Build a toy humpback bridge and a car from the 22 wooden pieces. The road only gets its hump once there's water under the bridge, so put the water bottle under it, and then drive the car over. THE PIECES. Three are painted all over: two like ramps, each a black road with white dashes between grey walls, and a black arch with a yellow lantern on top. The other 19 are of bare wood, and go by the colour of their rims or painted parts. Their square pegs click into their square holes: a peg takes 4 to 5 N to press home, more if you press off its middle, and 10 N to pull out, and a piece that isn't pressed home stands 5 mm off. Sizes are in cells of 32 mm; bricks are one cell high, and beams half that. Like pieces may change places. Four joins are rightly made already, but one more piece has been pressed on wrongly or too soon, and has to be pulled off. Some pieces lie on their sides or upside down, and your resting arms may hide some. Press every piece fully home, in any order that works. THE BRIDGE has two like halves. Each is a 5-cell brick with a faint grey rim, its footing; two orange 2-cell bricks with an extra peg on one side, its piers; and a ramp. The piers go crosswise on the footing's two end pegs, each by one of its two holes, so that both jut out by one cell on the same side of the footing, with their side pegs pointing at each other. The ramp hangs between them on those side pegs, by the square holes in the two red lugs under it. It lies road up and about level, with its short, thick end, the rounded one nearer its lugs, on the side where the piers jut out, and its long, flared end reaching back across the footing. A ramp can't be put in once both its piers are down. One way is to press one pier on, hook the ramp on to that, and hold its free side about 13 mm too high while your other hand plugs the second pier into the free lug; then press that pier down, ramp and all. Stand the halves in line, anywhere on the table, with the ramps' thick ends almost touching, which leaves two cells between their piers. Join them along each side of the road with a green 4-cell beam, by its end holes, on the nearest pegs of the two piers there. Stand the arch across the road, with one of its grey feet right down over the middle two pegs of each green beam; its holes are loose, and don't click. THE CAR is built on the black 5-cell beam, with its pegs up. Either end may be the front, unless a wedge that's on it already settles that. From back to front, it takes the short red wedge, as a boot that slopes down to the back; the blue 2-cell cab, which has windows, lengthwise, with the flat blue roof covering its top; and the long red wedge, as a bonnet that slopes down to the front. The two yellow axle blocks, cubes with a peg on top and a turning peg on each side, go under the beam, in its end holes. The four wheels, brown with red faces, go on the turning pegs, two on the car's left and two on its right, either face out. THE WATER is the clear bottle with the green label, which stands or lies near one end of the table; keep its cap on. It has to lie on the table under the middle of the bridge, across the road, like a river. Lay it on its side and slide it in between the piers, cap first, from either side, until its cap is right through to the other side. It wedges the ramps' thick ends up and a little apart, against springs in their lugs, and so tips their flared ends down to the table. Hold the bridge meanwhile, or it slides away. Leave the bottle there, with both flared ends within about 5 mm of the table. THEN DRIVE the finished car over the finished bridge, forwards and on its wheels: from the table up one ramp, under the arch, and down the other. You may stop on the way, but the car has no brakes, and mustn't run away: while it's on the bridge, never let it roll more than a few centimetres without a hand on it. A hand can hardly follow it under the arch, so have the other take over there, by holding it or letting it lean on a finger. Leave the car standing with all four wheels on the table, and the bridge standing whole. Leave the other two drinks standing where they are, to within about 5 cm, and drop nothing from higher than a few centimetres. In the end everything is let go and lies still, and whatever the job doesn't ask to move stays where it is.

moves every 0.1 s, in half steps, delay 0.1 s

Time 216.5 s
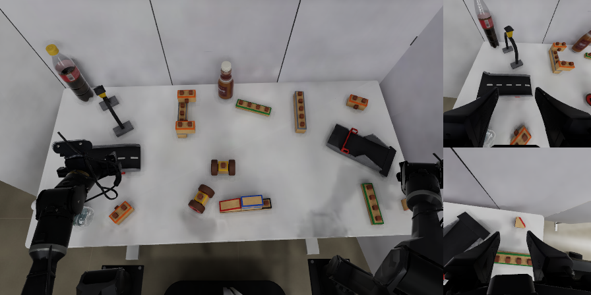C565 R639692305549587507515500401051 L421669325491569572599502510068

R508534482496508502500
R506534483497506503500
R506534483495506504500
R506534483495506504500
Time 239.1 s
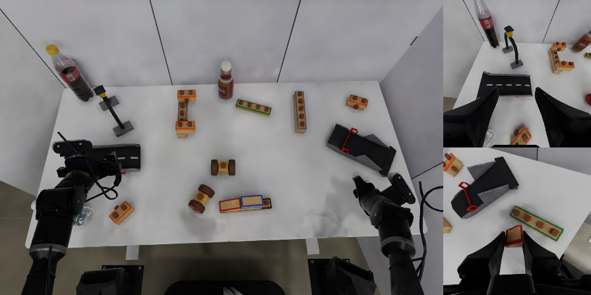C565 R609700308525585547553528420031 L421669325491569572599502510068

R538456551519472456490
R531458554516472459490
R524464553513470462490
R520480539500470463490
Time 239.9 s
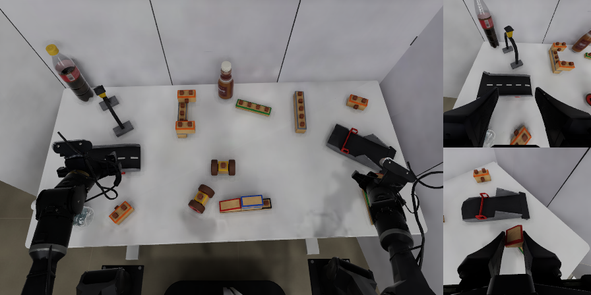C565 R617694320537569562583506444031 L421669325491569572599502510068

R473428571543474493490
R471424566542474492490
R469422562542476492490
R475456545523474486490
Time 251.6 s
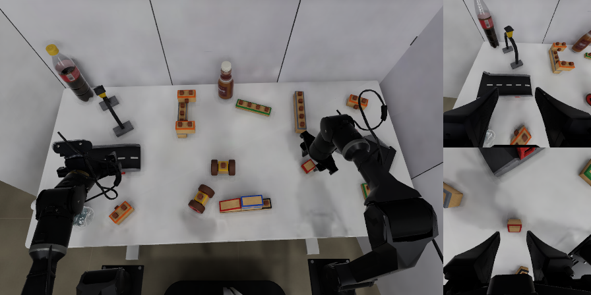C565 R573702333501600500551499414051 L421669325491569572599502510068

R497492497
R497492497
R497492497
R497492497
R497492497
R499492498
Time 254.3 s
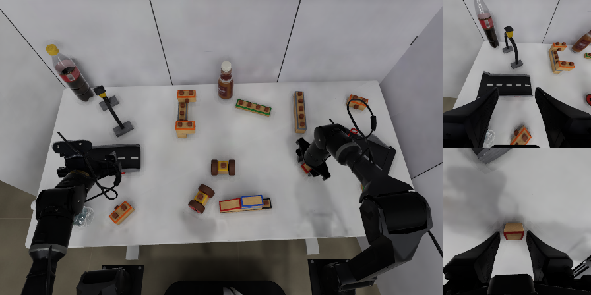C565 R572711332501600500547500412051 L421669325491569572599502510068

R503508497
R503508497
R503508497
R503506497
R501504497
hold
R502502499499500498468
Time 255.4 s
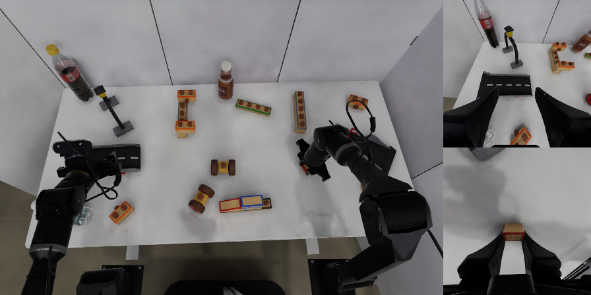C565 R572712332501600500547499412031 L421669325491569572599502510068

R502500499499498498489
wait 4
R503474501
R502450499498498501490
R496448495501482502490
R488456492501468502490
R483468490503456501490
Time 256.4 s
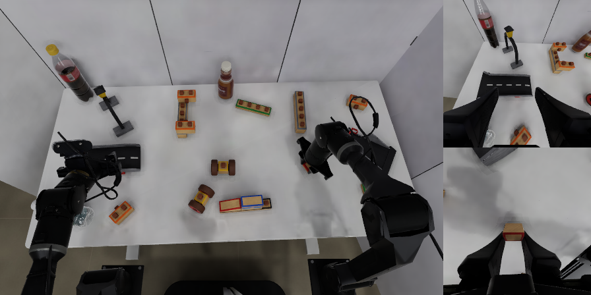C565 R572708331502600499551498414031 L421669325491569572599502510068

R480474489503452501490
R480474489503452501490
R481478486503450501490
R484480481502450499490
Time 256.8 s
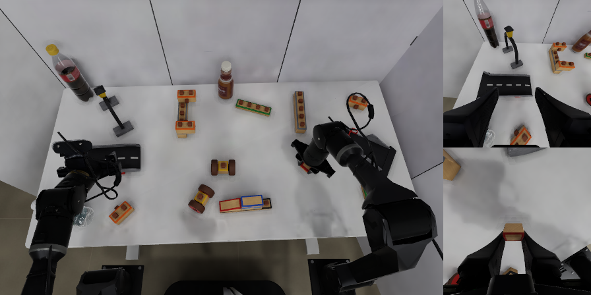C565 R569705330501600500571499430031 L421669325491569572599502510068

R483482479502450499490
R485484478500450500490
R485484478500448500490
R486484477502448499490
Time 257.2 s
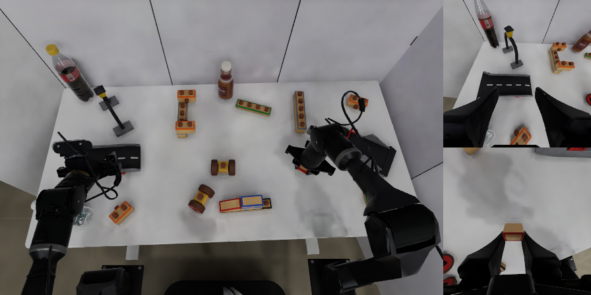C565 R567703327501600501588500452031 L421669325491569572599502510068

R486482477502450499490
R486482477502450499490
R487484479501450497490
R487484479501448497490
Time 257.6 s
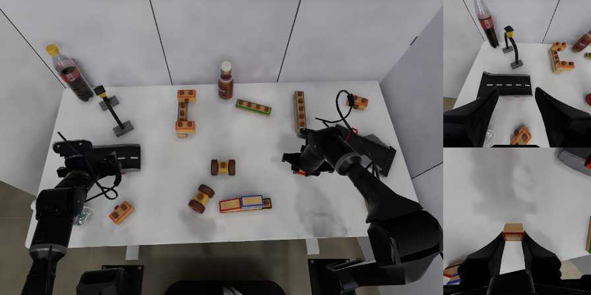C565 R564701325500600502598500478031 L421669325491569572599502510068

R489484479501448497490
R489484479501448497490
R490486476501450497490
R490486476501450497490
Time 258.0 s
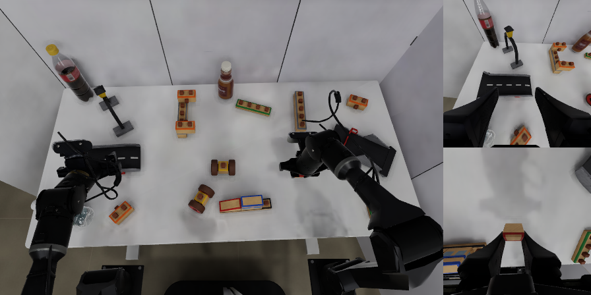C565 R562700322500600503600499506031 L421669325491569572599502510068

R491486478501450497490
R491486478501448497490
R491486478502448499490
R493486477502448499490
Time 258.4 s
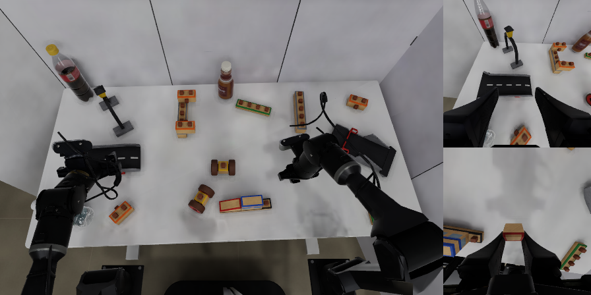C565 R560698319500600503594499533031 L421669325491569572599502510068

R493486477501450497490
R490486476501450497490
R492486475501450497490
R495488476503448497490
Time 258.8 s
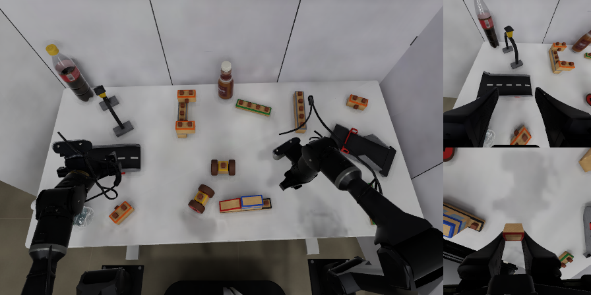C565 R558697316500600504581498558031 L421669325491569572599502510068

R495488476503448497490
R495488476503448497490
R494488479501450497490
R495488478501450497490
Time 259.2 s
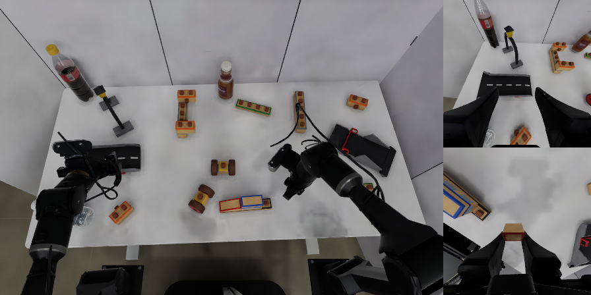C565 R557696313500600505562496578031 L421669325491569572599502510068

R495488476501450497490
R497488476501448497490
R497488476503448497490
R497490476503448497490
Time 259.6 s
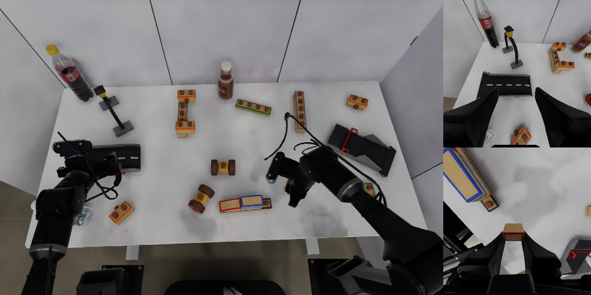C565 R555695310499600505538495592031 L421669325491569572599502510068

R497490476503450497490
R497490477501450497490
R497492477501452497490
R492502481498458496490
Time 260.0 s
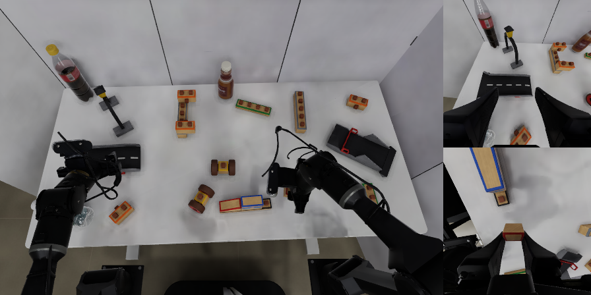C565 R554694307499600506511494599031 L421669325491569572599502510068

R489510483497468497490
R491508489497480497490
R493512492497490497490
R491516495497496497490
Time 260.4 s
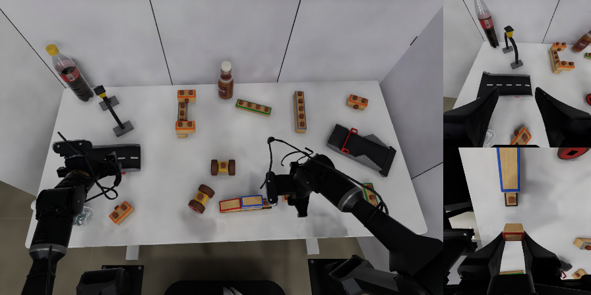C565 R553695305500600505495495600031 L421669325491569572599502510068

R492518497
R491518499495500498490
R489516500
R489514500497500499490
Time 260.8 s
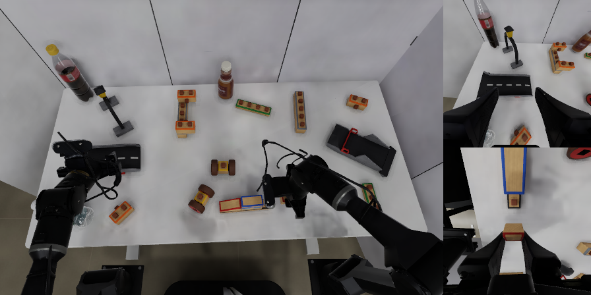C565 R552697304502600502492498600031 L421669325491569572599502510068

R490508502
R494504502
R496502502
hold
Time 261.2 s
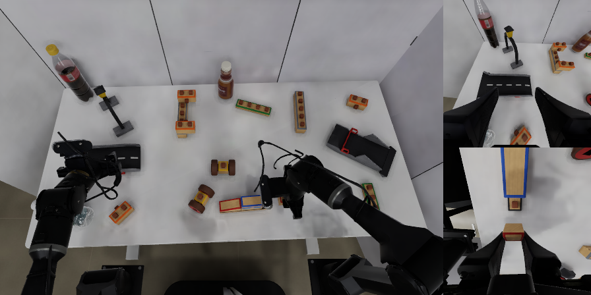C565 R551699304502600501492499600031 L421669325491569572599502510068

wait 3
R487502501
R474504500499502503490
R465504499
R460500501
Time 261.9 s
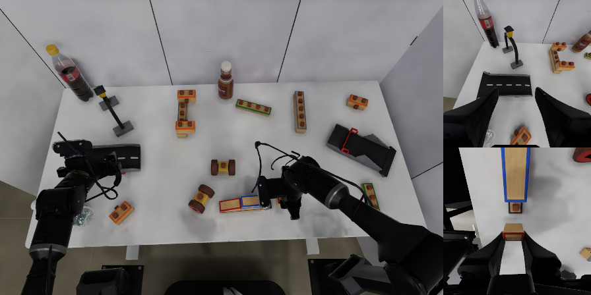C565 R549700303503600500492500600031 L421669325491569572599502510068

R458496504500500506490
R462496507500500506490
R468496507500502506490
R474498504500502506490
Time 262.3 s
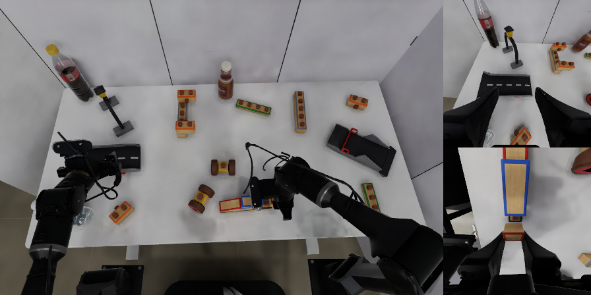C565 R544701303503600500491500600031 L421669325491569572599502510068

R479502502
R484504502
R486506502
R487508501
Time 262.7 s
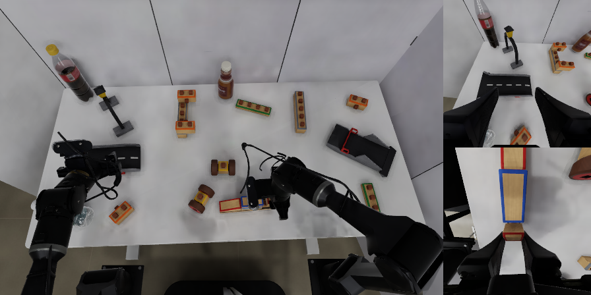C565 R542702304502600501491500600031 L421669325491569572599502510068

R488510498
R492506497
R494504496
R496500495
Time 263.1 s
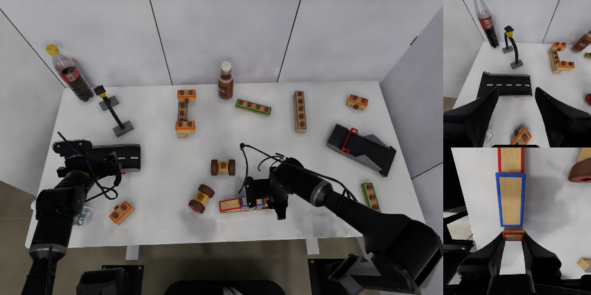C565 R541703304501600501491499600031 L421669325491569572599502510068

R496500495
R496500495
R496500495
R496500495
R496500495
R496500495
R497500497
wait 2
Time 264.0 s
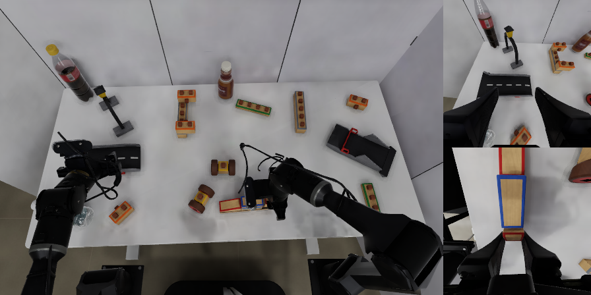C565 R541703304500600500492500600031 L421669325491569572599502510068

hold
R495502498
R492506497
R492504497
R496502500
hold
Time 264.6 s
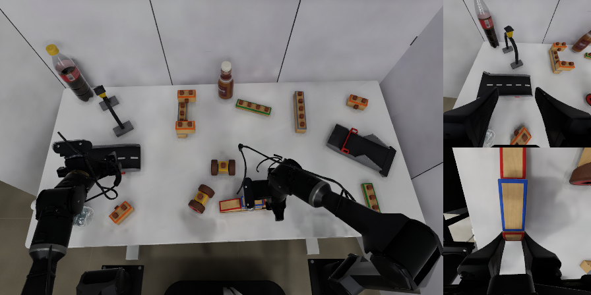C565 R540704303500600500492500600031 L421669325491569572599502510068

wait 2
R498502501
R498504501
R498504501
R500504500
R500506500
R500506500
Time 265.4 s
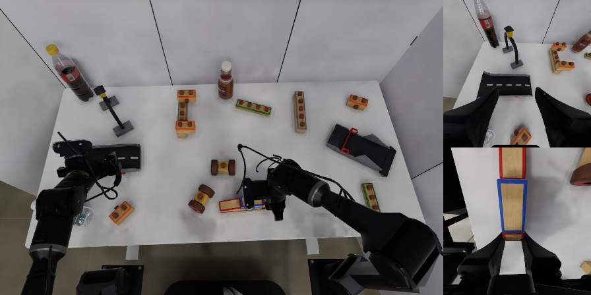C565 R539704304500600500492500600031 L421669325491569572599502510068

R500508500
R500508500
R500508500
R502508499
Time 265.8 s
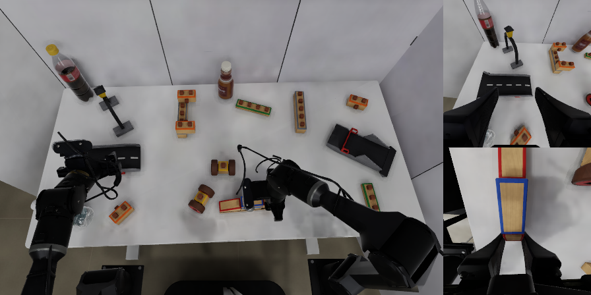C565 R539706304500600500492500600031 L421669325491569572599502510068

R502508499
R502508499
R502506499
hold
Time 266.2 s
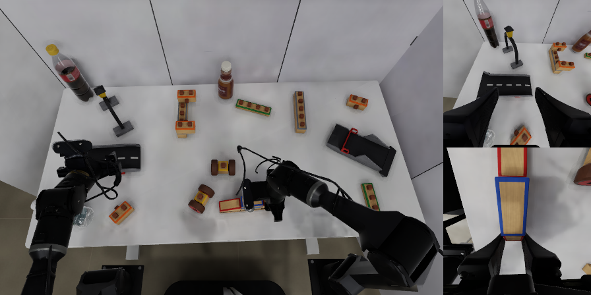C565 R539707303500600500492500600031 L421669325491569572599502510068

hold
hold
R504506494498500496490
R507510491495500493490
R508514488493500494490
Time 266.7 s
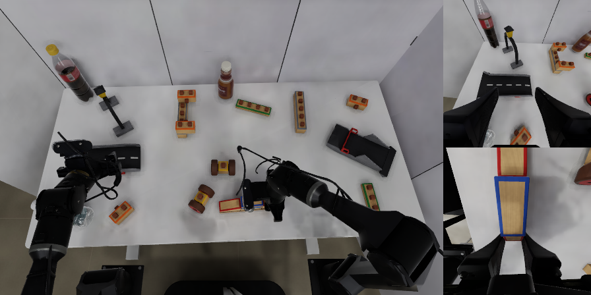C565 R539707303500600500493500600031 L421669325491569572599502510068

R510516487493498492490
R510516487495498493490
R512516487493498492490
R512516487493498492490
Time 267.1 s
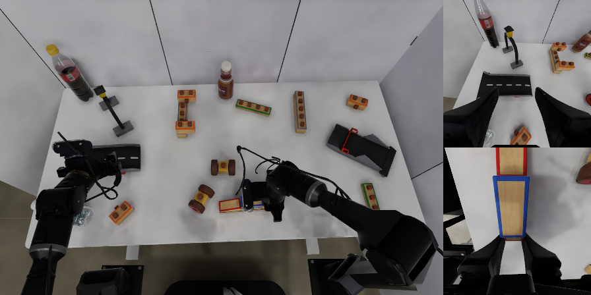C565 R539707303500600500493500600031 L421669325491569572599502510068

R512516487493498492490
R512516487493498494490
R512516487493498494490
R515520483493498492490
R516522481492498490490
R520526479489498489490
R521528476488498487490
R520524479489498489490
R520524479489498489490
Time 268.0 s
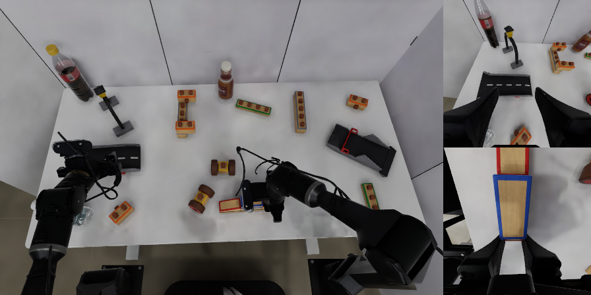C565 R539708303501600500493500600031 L421669325491569572599502510068

R516516485493498492490
R509508490496498495490
R509508490496498495490
R511510489495498493490
R506504493497498497490
R503496497499500498490
R501496502502498499490
R496496506503498503490
R497490503
R500482500
R500476500
R498470501
R499472503
R495474504
R494478507
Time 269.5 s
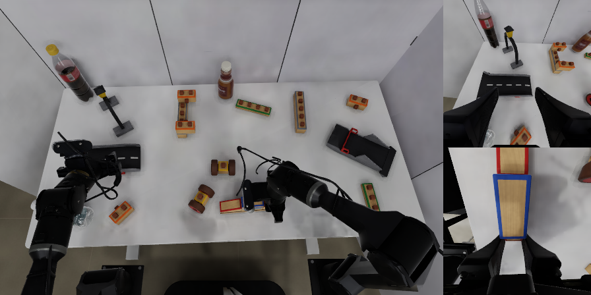C565 R540707303501600499493501600031 L421669325491569572599502510068

R494480507
R494482507
R494482507
R494482507
R494482507
R494482507
R495484504
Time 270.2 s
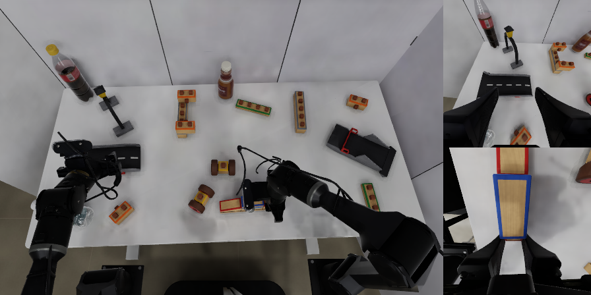C565 R540706303501600500493500600031 L421669325491569572599502510068

R496490502
R498496501
hold
hold
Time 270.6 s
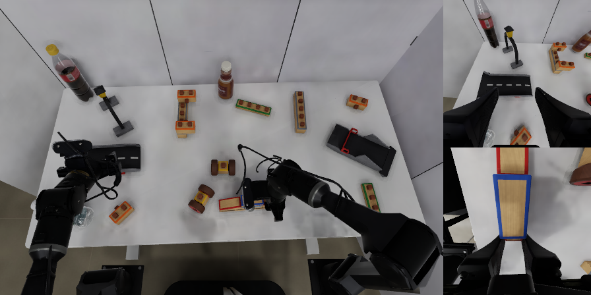C565 R539704303500600501493499600031 L421669325491569572599502510068

R498504501
R498510501
R498514501
R500520500
R502526499
R504526498
R504522498
R504516498
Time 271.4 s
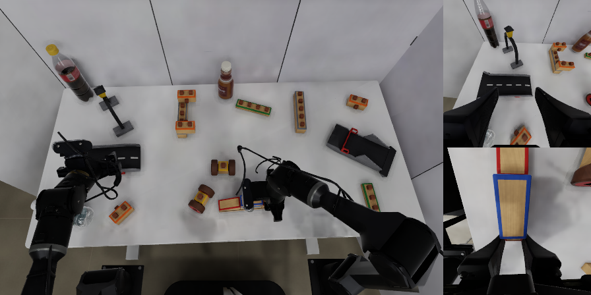C565 R539706304499600501492499600031 L421669325491569572599502510068

R503514497498500496517
R503514497498500496517
R504514498498502496512
R506514498
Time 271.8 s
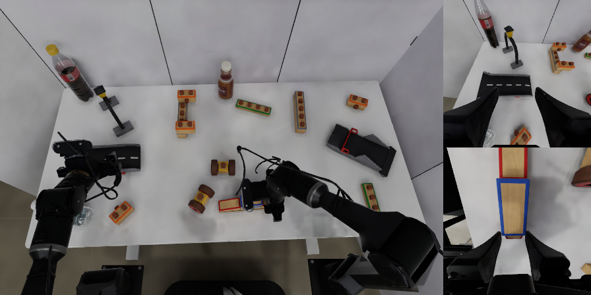C565 R539706304499600501492499600046 L421669325491569572599502510068

R506514498
R506512498
R506512498
R506512498
R506514498
R504512498
R504512498
R506510498
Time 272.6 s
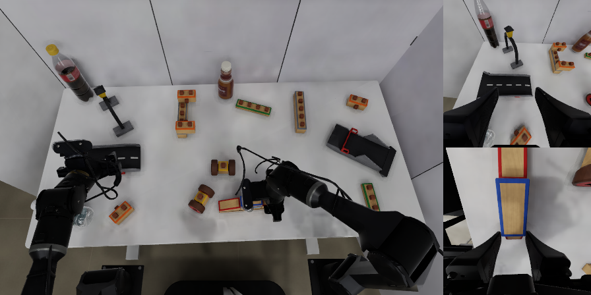C565 R539707304499600501493499600047 L421669325491569572599502510068

R504510498
R504510498
R504510498
R504510498
R504510498
R504508498
R506506498
R504504498
R504502498
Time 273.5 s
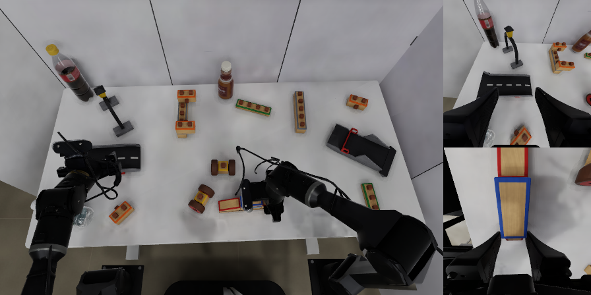C565 R539708303500600500493500600047 L421669325491569572599502510068

hold
R504502498
R504502498
R504502500
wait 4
R502476499
R501450497
R508434519501504502500
R516428539502508504500
R530446559502514504500
R541466570502516506500
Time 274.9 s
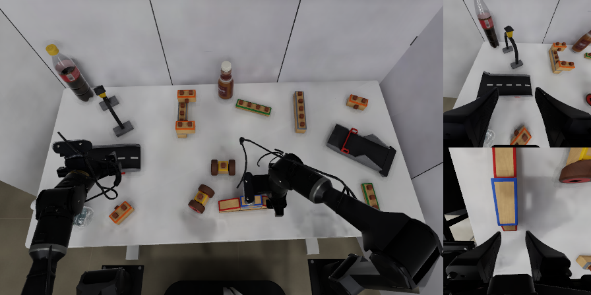C565 R541700307500600501496499600047 L421669325491569572599502510068

R540480566500516506500
R542488565500516506511
R545490564500516506511
R548490565500516506506
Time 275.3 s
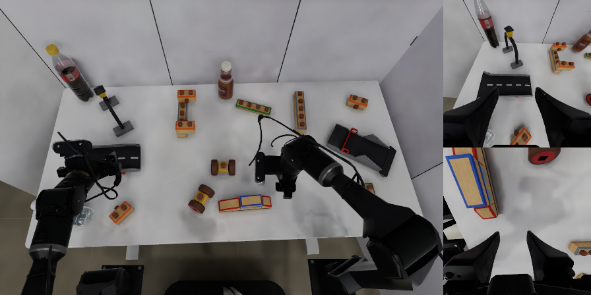C565 R548697319499600503506497600055 L421669325491569572599502510068

R554492562500516506511
R557492561501516508511
R559492556501514508506
R562492552503514507512
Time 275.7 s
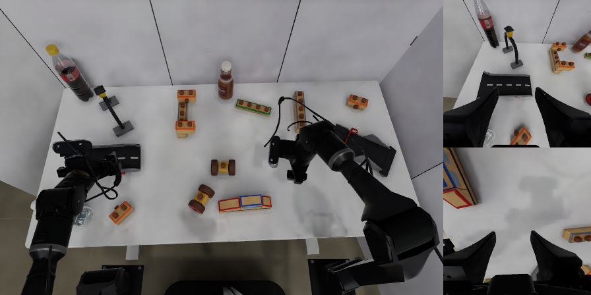C565 R558697329497600504516497599067 L421669325491569572599502510068

R564492552505514507511
R563492550504514505506
R567492548504514505511
R572492544505514507511
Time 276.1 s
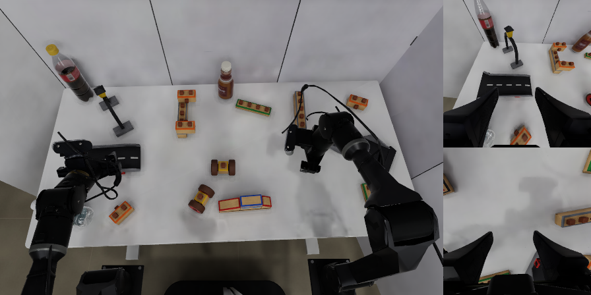C565 R570698336496600506524496597081 L421669325491569572599502510068

R573492542507514506506
R573492537507514506512
R577490536506514504511
R576490534508514503506
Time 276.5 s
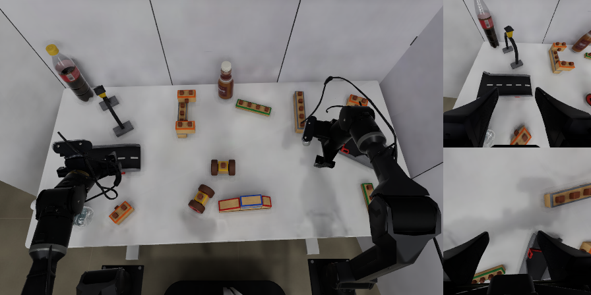C565 R583698342495600507532495594096 L421669325491569572599502510068

R579490528508514503500
R580492526508514503500
R580492526508512503500
R583490523508512503500
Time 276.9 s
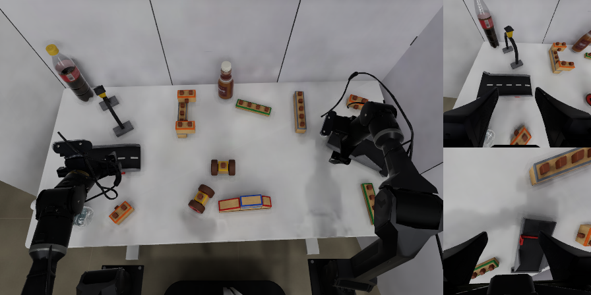C565 R596698345495599510540493591099 L421669325491569572599502510068

R583490518510512503500
R577490514510512503500
R567490511507510501500
R556490510507508501500
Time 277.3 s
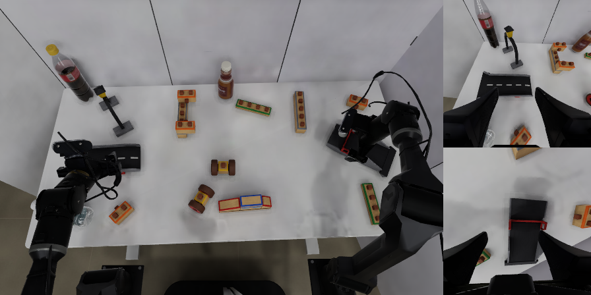C565 R610698347496599513547491588099 L421669325491569572599502510068

R545490510507506501500
R537490506507506501500
R525490509507504501500
R521490509507504501500
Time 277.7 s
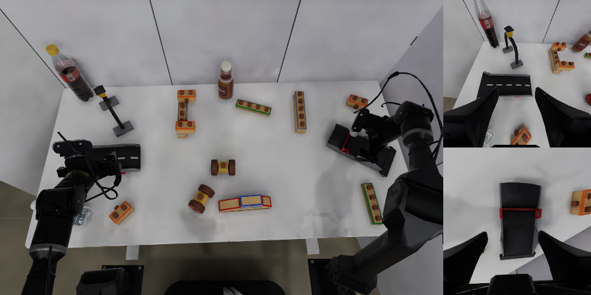C565 R617698347497599514550489586099 L421669325491569572599502510068

R519490510505502502500
R521490509505502502500
R520488507505504502500
R517490506504504500500
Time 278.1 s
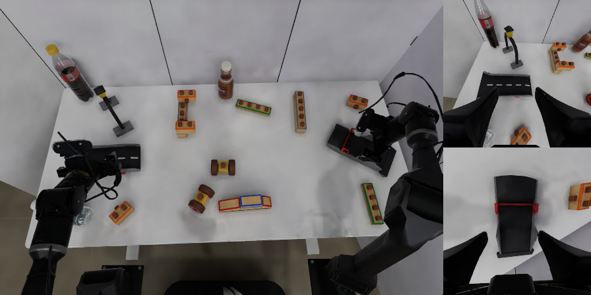C565 R620698347497599515551488585099 L421669325491569572599502510068

R515490505
R511490506
R509490505
R505490507
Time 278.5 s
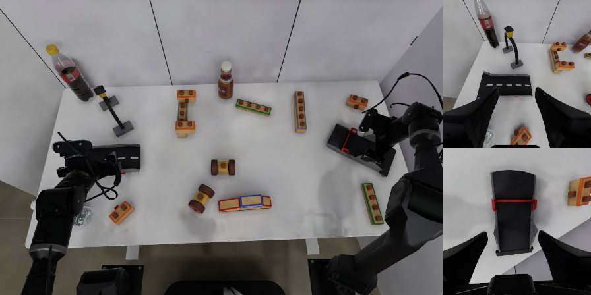C565 R622698347497599516553488584099 L421669325491569572599502510068

R503490507
R503490507
R503490507
R503490507
R502490504
R499494503
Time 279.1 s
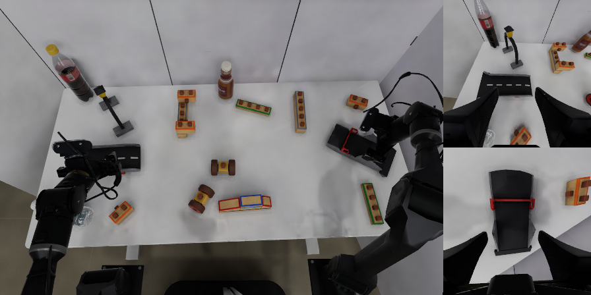C565 R623698348497599517553487584099 L421669325491569572599502510068

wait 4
R498502501
R497508503496500502500
R498512505
R495514504494502502500
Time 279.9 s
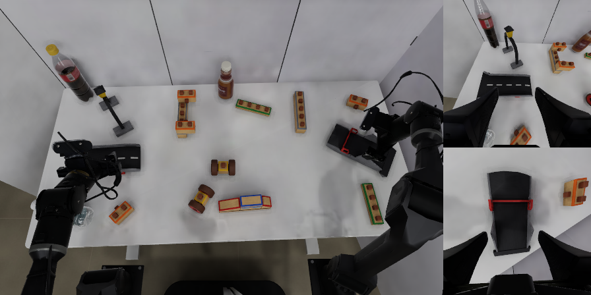C565 R623698349497598517553487584099 L421669325491569572599502510068

R494510502
R496506500
R496504500
R495502498
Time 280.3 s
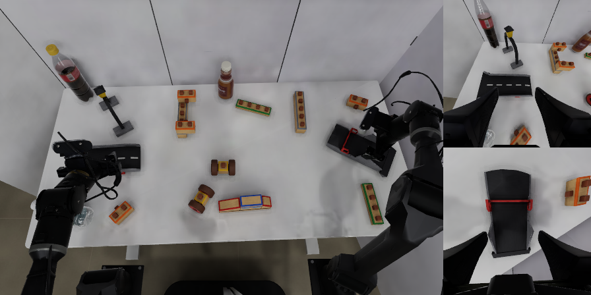C565 R623699349497599516553488584099 L421669325491569572599502510068

R495502498
R495502498
R495502498
R495502498
R495502498
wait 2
